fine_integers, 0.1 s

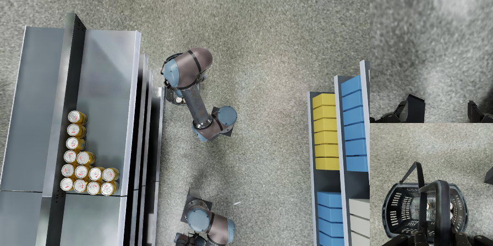R 358 -539 -438, -14 -26 -96, -30 93 -21, 33. L -50 578 -914, 21 -37 -91, 87 50 0, 88. Camera 155 28 1300, 5 -15 -99, -96 -29 0
35763,-53934,-43837,4212,-29164,3516,3267,-4981,57763,-91378,13754,23764,-3019,8760

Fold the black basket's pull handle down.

33079,-44971,-52192,4207,-29165,3527,19,-4964,57763,-91360,13754,23762,-3024,8760
